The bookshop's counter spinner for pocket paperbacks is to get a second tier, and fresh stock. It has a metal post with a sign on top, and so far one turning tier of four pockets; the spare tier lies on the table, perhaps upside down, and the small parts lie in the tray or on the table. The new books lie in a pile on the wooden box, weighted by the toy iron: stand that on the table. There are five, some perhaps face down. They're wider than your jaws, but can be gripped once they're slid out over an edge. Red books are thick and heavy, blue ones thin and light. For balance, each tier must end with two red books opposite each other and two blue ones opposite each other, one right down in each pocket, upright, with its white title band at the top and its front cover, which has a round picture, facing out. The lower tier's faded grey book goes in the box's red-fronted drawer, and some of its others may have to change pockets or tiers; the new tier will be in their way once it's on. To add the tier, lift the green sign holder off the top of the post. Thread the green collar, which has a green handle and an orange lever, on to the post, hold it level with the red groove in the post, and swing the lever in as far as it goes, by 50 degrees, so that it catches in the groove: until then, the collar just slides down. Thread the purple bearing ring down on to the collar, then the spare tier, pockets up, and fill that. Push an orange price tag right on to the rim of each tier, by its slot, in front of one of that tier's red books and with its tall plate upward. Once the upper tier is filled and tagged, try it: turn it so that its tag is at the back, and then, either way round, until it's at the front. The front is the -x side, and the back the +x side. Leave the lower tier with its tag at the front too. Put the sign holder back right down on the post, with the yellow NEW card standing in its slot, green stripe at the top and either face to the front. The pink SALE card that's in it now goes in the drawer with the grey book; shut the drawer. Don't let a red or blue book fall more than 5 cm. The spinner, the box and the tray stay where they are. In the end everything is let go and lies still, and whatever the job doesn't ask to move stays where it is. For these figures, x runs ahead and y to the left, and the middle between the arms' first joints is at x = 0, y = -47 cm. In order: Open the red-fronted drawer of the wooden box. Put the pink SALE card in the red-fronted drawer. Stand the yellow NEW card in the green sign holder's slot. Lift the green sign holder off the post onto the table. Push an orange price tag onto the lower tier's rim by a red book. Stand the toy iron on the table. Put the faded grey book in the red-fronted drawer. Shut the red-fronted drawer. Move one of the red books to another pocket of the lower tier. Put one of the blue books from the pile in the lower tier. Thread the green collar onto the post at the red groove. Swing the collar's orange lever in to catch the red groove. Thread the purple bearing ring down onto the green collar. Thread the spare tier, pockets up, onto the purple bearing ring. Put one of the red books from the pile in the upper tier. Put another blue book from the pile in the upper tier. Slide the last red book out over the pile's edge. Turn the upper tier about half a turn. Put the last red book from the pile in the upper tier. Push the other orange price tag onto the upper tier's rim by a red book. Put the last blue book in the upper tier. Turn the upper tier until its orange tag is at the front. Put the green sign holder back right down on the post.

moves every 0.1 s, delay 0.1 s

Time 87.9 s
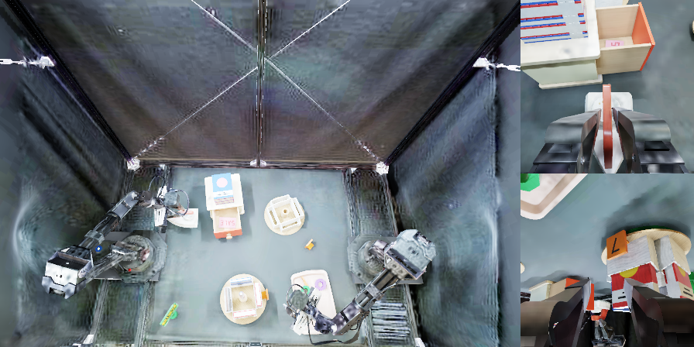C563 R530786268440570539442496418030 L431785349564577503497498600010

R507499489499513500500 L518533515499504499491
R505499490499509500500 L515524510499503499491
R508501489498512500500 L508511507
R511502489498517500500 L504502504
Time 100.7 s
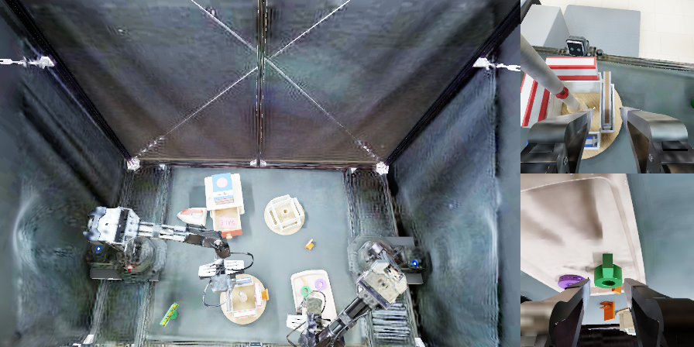C563 R550804264509577563401499515030 L476781274508577436599499513028

L501511492
L500513492
L499513493
L498514494
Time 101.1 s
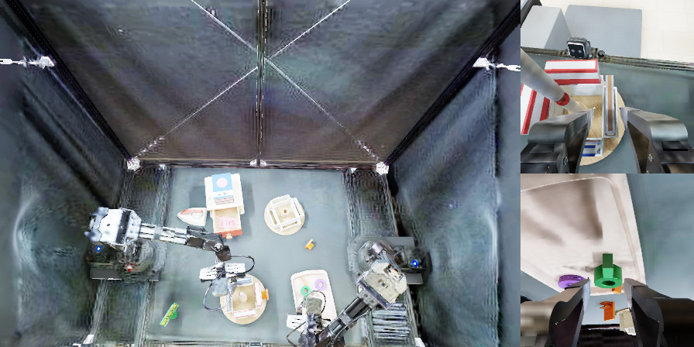C563 R550804264509577563401499515030 L478782272510577437599498512028

L497514494
L496512496
L496512496
L496514495
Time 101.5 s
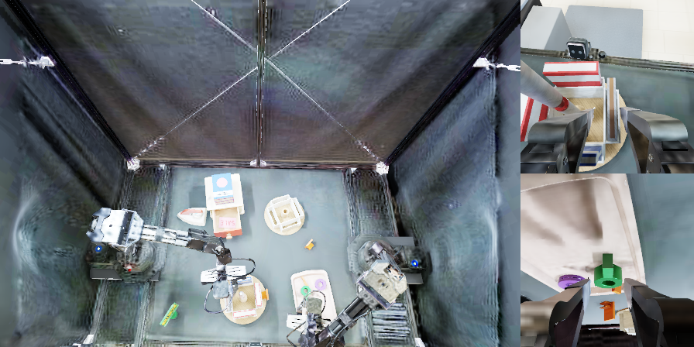C563 R550804264509577563401499515030 L478784270510577437599497512028

L495513495
L495511497
L496508499
L495508500
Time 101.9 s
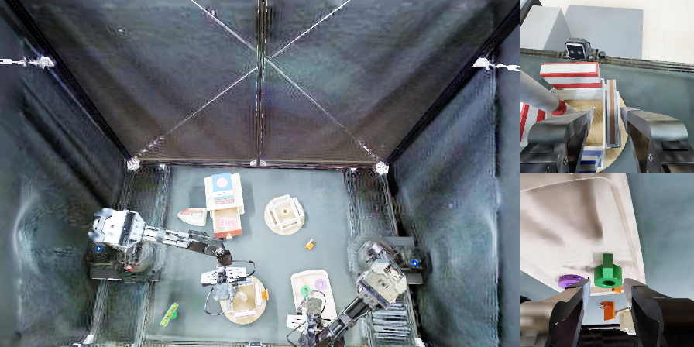C563 R550804264509577563401499515030 L478785269510577437599497512028

L495508500
L496506500500500501472
L498504500500500501472
L499502500500500500486
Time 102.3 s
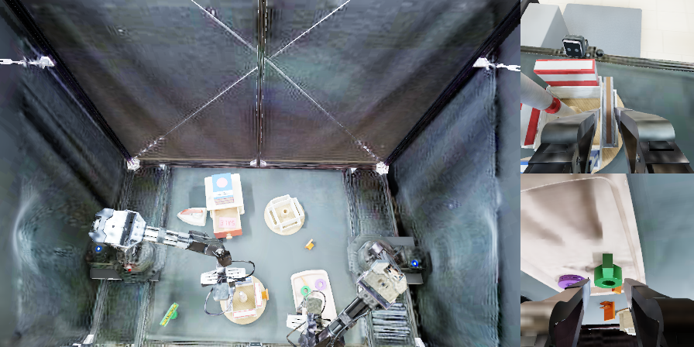C563 R550804264509577563401499515030 L477787269509577437599499512013

L499501500500500500490
L500501500500500500490
L499501500500501500490
hold
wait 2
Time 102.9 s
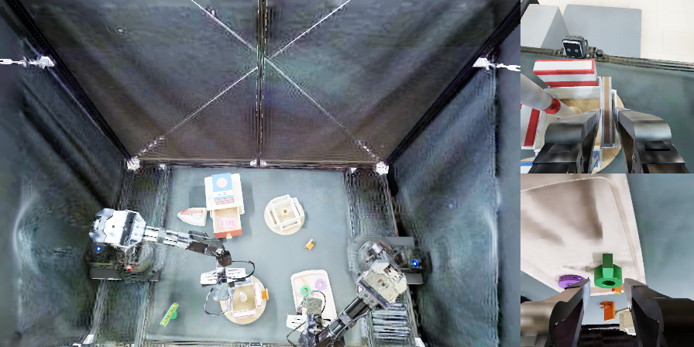C563 R550804264509577563401499515030 L477787269509577437599498512011

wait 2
L499489500
L499477500
L501465500
L504454499
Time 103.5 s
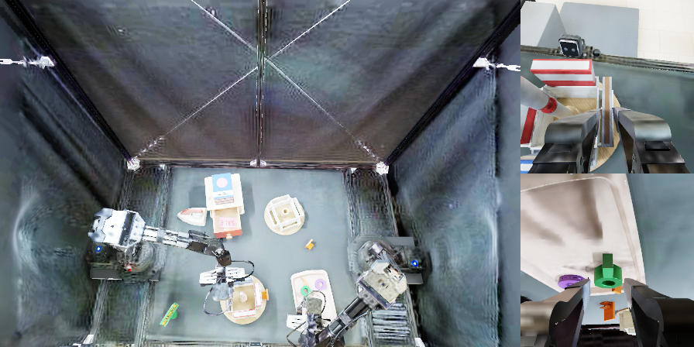C563 R550804264509577563401499515030 L476785269506577437599501511011

L505447500500500496490
L505443499500500496490
L505444502502492494490
L506446503504486492490
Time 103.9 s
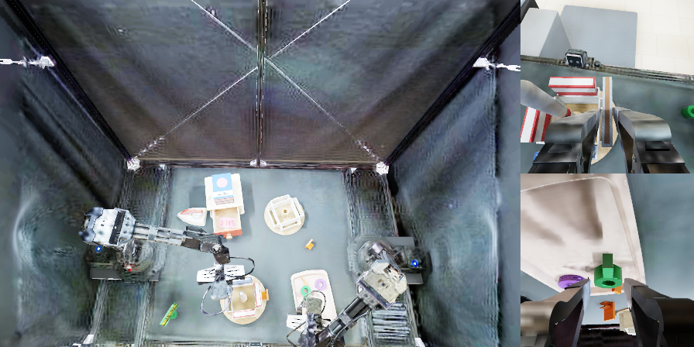C563 R550804264509577563401499515030 L476771270507578438599502513011

L506448508505482491490
L506451513506480490490
L506455522506480490490
L506458527507480489490
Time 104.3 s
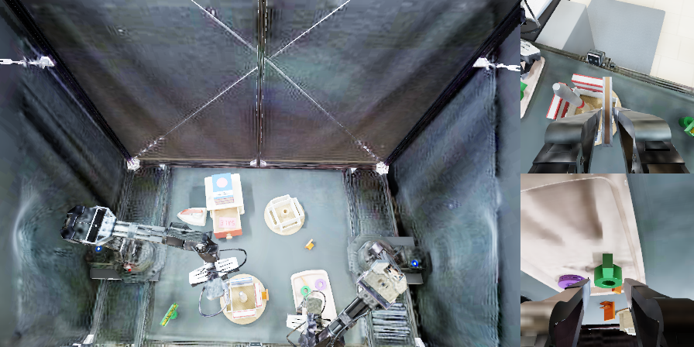C563 R550804264509577563401499515030 L476758273523581447594495534011

L505464532507479490490
L505468535506479490490
L504476538506479490490
L504482542507478491490
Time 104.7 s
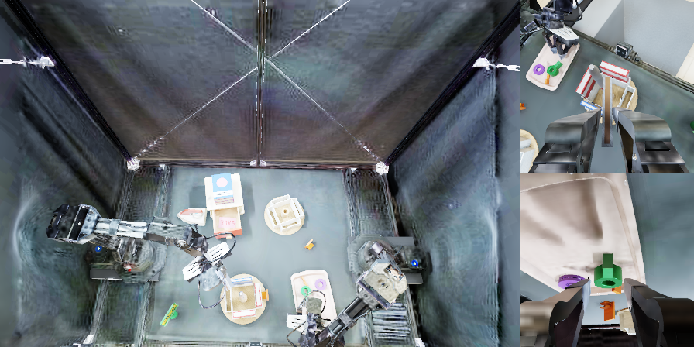C563 R550804264509577563401499515030 L476749283541583462582484554010

L502489544507478492490
L502493544507478492490
L502497544507478492490
L502499544507478492490
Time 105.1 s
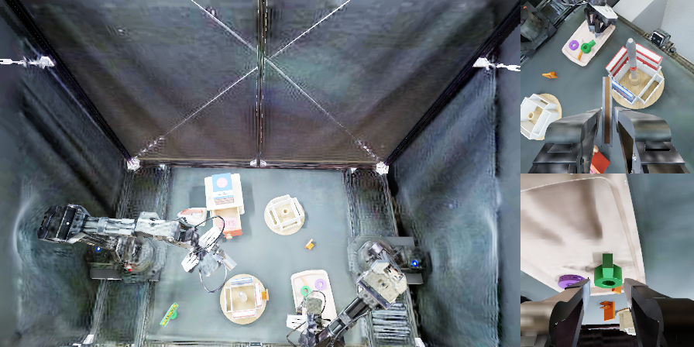C563 R550804264509577563401499515030 L476747295553582478567475570010

L502502543507479492490
L502505543507479492490
L502508541508479492490
L501510540508479492490
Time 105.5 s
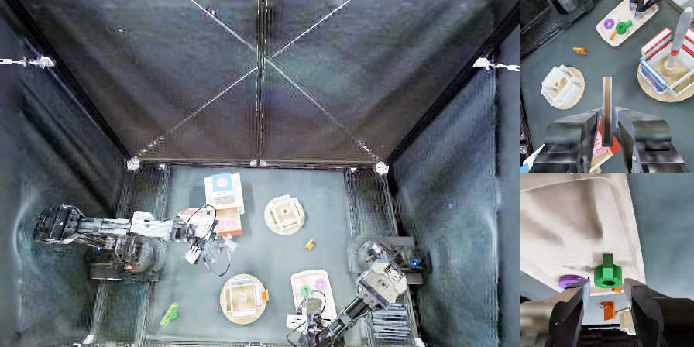C563 R550804264509577563401499515030 L476751311562579502542465584010

L501512537508480492490
L502514535509480492490
L503506523507488494490
L503508517506491496490
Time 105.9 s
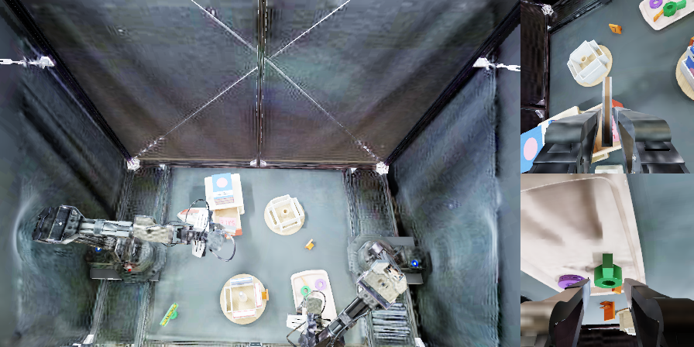C563 R550804264509577563401499515030 L475757323563574525516456588010

L503511516505490496490
L503512516505489495490
L503507511505494496490
L504505508505495497490
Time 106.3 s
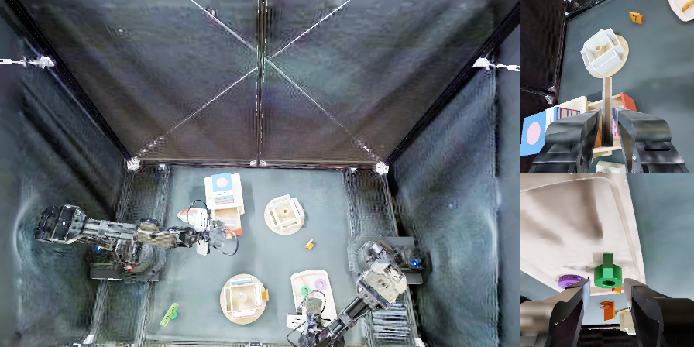C563 R550804264509577563401499515030 L474762329561570537503452588010

L504505507504495497490
L503505507503495497490
L503505507503495498490
L503504506503496498490
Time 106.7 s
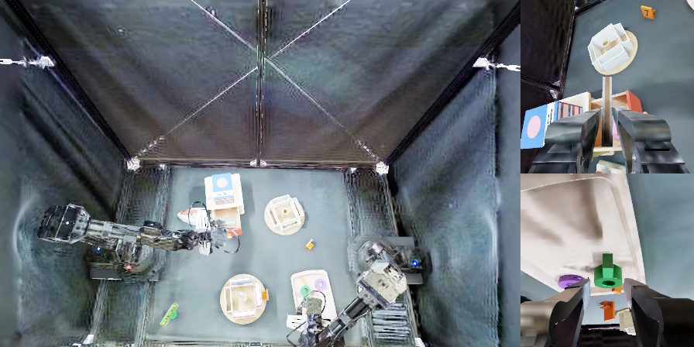C563 R550804264509577563401499515030 L474765331560568543496449586010

L503503505503496498490
L503503505503496498490
L503502504503497498490
L503499503502499498490
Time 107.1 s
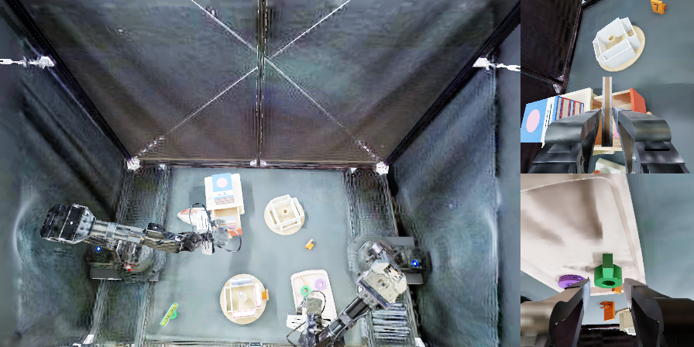C563 R550804264509577563401499515030 L474768333558566548490448585010

L503497502
L503496501
L504496501
L504496501
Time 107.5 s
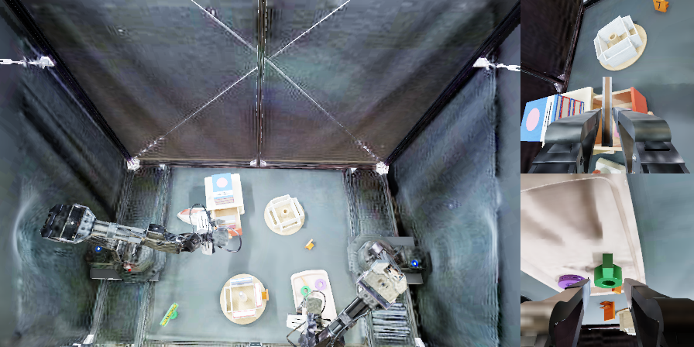C563 R550804264509577563401499515030 L474768333557566549490447584010

L503496501
L502497500
L502498500
L502498500
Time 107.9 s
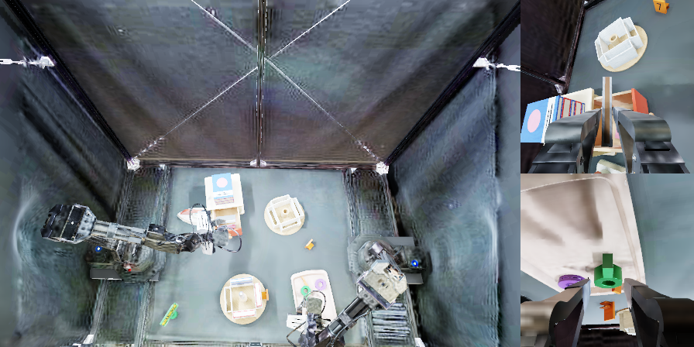C563 R550804264509577563401499515030 L474768333558565549490446584010

L502498500
L502498500
L501498500
L501498500
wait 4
L498507504
L497514508500499499490
